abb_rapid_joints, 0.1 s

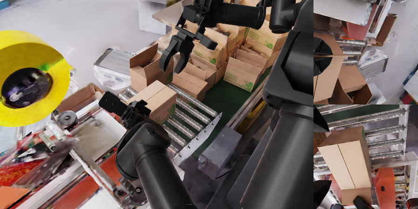R joints -41 -26 43 -83 40 -45 67, 444 -7 190, 7 54 -84, 19 82 54, 83. L joints 5 54 -18 -113 91 23 17, 455 200 156, 67 -46 -58, -7 -82 57, 3. Camera 42 565 779, 42 -52 -74, -78 -63 0
T_ROB_R: MoveAbsJ [-40.6,-26.4,42.6,-83.2,40.0,-44.9,67.3], vmax, fine, tool0;
T_ROB_R: g_MoveTo 83.4;
T_ROB_L: MoveAbsJ [4.5,54.4,-18.2,-113.2,91.1,22.9,17.2], vmax, fine, tool0;
T_ROB_L: g_MoveTo 2.5;

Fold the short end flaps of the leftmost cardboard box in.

T_ROB_R: MoveAbsJ [-41.6,-25.8,43.4,-82.0,40.3,-45.7,67.5], vmax, fine, tool0;
T_ROB_R: g_MoveTo 82.5;
T_ROB_L: MoveAbsJ [4.8,53.4,-18.6,-113.3,91.2,22.4,16.9], vmax, fine, tool0;
T_ROB_L: g_MoveTo 0.0;
